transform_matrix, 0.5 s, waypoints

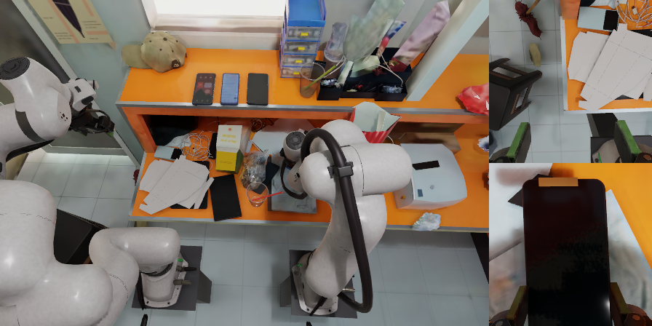R 458 -237 59, 28 -16 -94, -47 -88 1, 78. L 337 470 423, 20 0 -98, 0 -100 0, 82. Camera -162 -32 1156, 48 2 -87, 4 -100 -1
right matrix: 0.836 -0.470 0.285 0.458 -0.441 -0.883 -0.162 -0.237 0.328 0.010 -0.945 0.059; gripper: 0.078
left matrix: 0.980 -0.004 0.201 0.337 -0.004 -1.000 -0.001 0.470 0.201 0.000 -0.980 0.423; gripper: 0.082

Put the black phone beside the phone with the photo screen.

right matrix: 0.833 -0.463 0.303 0.468 -0.434 -0.887 -0.161 -0.237 0.343 0.002 -0.939 0.066; gripper: 0.050
left matrix: 0.980 -0.005 0.201 0.337 -0.005 -1.000 0.000 0.470 0.201 -0.001 -0.980 0.423
